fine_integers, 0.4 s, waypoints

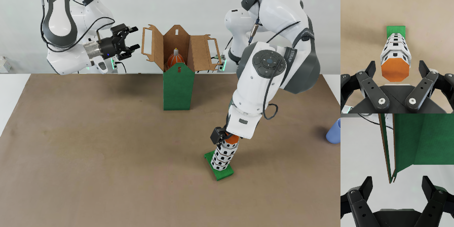R 249 -137 297, -51 86 0, -1 0 -100, 81. L 683 185 214, -1 -1 -100, 36 -93 1, 86. Camera 1045 -31 878, -58 3 -81, 2 100 2
24865,-13655,29748,-15307,-4142,4233,8050,68329,18468,21418,30809,5687,-168,8636

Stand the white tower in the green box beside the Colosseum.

24920,-13676,29766,-15345,-4159,4299,7993,68169,18730,18700,30832,5845,-91,8665
